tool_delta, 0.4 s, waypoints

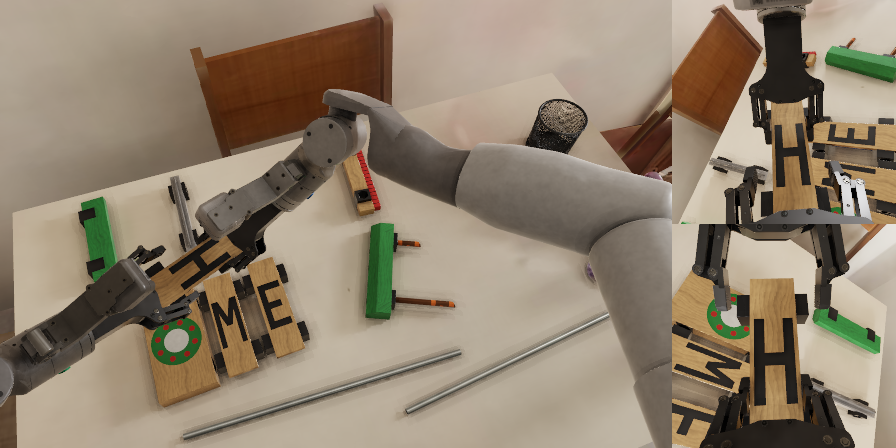R -174 662 364, -69 68 -24, -62 -38 69, 46. L -215 622 305, 52 47 72, 62 38 -69, 69. Camera 811, 0 85 53, 100 0 0

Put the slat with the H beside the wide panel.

R500500500500500500454 L480500543500500500501
